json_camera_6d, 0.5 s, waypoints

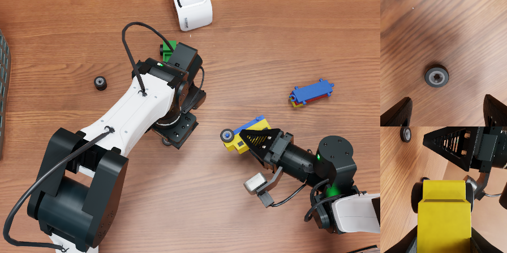R 113 19 843, -81 -45 37, -23 -33 -92, 31. L -42 13 898, 2 35 94, 81 54 -22, 55. Camera 916, 2 -33 -94
{"right": {"position": [0.113, 0.019, 0.843], "rotation": [-0.536, 0.827, -0.170, -0.225, -0.334, -0.915], "gripper": 0.031}, "left": {"position": [-0.042, 0.013, 0.898], "rotation": [0.587, -0.763, 0.272, 0.809, 0.544, -0.222], "gripper": 0.055}}

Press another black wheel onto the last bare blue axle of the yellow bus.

{"right": {"position": [0.113, 0.019, 0.843], "rotation": [-0.536, 0.827, -0.170, -0.225, -0.334, -0.915], "gripper": 0.000}, "left": {"position": [-0.054, 0.021, 0.934], "rotation": [0.533, -0.791, 0.301, 0.846, 0.510, -0.158], "gripper": 0.056}}
